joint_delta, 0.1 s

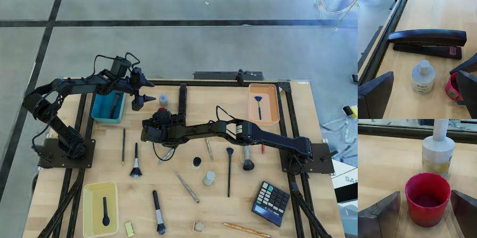R joints -3 157 125 -27 59 57, 193 110 21, 87 18 -45, 20 -98 -1, 50. L joints 56 93 43 3 37 32, 254 154 109, 12 -81 -57, -99 -14 0, 63. Camera -297 22 1046, 41 1 -91, 2 -100 0

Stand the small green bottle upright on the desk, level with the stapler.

R503495493496501507501 L500500500500500500501
